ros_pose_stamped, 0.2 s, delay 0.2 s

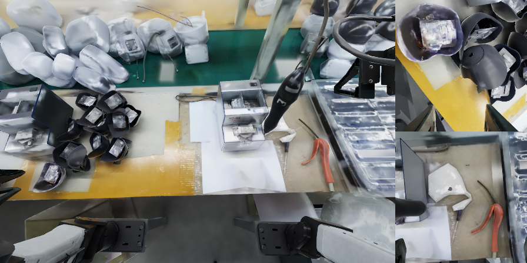R 273 -307 307, 45 0 -89, -1 -100 0, 98. L 118 437 161, 45 -12 -89, 83 -32 46, 41. Camera 63 2 543, 44 2 -90, 1 -100 -2
right_pose: {position: {x: 0.2728, y: -0.3071, z: 0.3070}, orientation: {x: 0.973, y: -0.005, z: 0.230, w: 0.001}}
right_gripper: {position: 0.0982}
left_pose: {position: {x: 0.1182, y: 0.4367, z: 0.1608}, orientation: {x: 0.796, y: 0.556, z: 0.156, w: 0.181}}
left_gripper: {position: 0.0409}

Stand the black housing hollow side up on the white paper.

left_pose: {position: {x: 0.0942, y: 0.4677, z: 0.1218}, orientation: {x: 0.713, y: 0.649, z: 0.142, w: 0.225}}
left_gripper: {position: 0.0301}
